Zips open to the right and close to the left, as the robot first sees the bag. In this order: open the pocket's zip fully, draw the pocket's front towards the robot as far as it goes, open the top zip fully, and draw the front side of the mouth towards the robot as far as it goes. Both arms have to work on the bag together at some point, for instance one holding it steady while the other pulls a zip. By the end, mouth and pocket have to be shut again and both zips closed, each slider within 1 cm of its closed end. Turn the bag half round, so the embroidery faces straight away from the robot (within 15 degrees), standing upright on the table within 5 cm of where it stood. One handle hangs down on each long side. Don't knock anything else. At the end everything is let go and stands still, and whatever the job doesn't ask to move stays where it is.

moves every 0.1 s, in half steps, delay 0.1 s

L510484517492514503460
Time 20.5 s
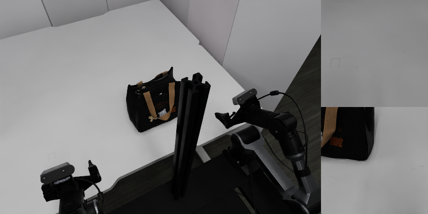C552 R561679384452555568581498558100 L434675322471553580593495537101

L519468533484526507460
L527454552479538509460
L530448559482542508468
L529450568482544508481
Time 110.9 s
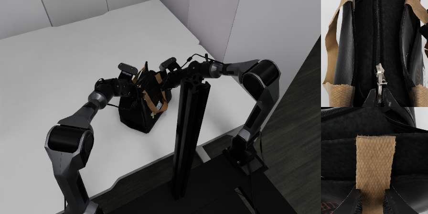C552 R501700432440572534563517576018 L475690417530575559589501454002

L508486518496514500499
L506486511498508499499
L506486507
L505488504
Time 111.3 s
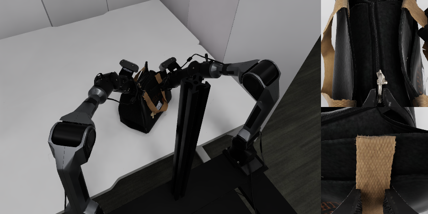C552 R501700432440572534563517576018 L475690419533577555586501448002

L506488502
L504488501
L504488501
L504490501
L504492501
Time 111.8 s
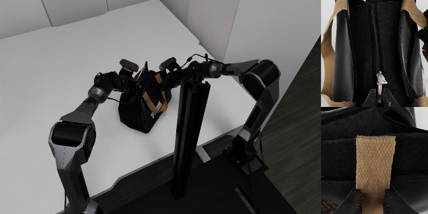C552 R501700432440572534563517576018 L475689419533577555585501448002

L503494499
L503498499
hold
hold
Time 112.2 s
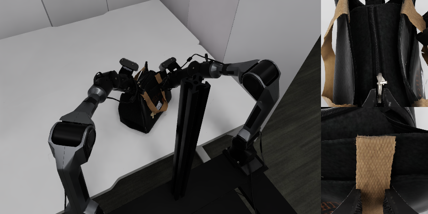C552 R501700432440572534563517576018 L475688420533576555585501448002

L503492499498500499509
L503486499
L502480501
L501480498
L501486498
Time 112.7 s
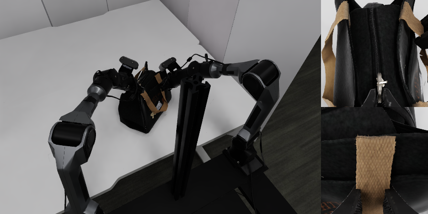C552 R501700432440572534563517576018 L475686420534577555585500447003

L502488501
L503486503
L503488503
L503488503
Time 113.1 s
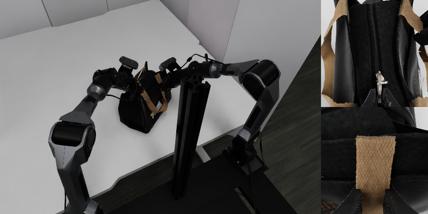C552 R501700432440572534563517576018 L475686419534578553585499447003

L503488503
L503488503
L503488503
L502490501
L502490501
